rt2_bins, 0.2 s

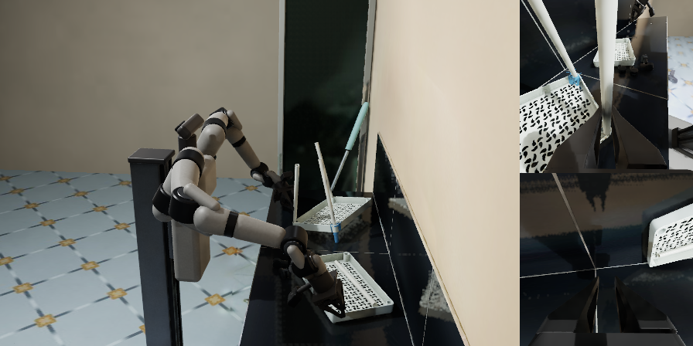R 541 -392 124, 52 8 -85, 1 99 11, 25. L 360 304 104, 50 -79 -35, -86 -50 -10, 14. Base. Camera 500 -1552 925, -14 93 -34, 99 15 0

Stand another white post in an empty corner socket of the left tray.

0 128 128 128 128 128 128 184 129 127 124 127 128 127 255 128 128 128
